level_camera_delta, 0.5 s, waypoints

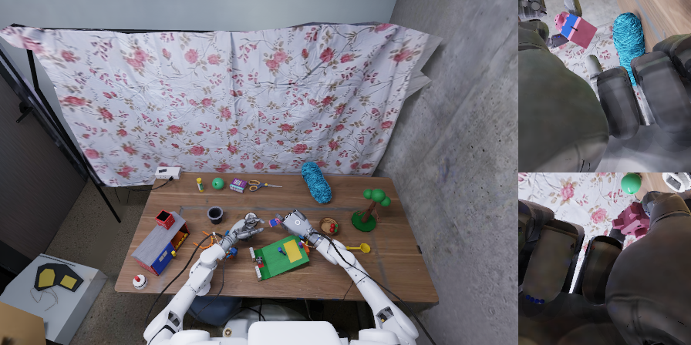R 104 1085 652, -36 65 66, 41 75 -52, 22, tips -56 -152 228, -54 -183 229, -26 -142 131, -7 -150 124, 12 -154 121. L 19 1095 621, 99 -7 -8, 10 46 88, 45, tips -57 138 228, -58 194 228, -20 146 129, -1 149 124, 18 153 119. Camera 1251, 0 75 66, 100 0 0

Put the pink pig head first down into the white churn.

R500500500500500500478t500501500i500500500m500500500 L532507523493496491502t500500500
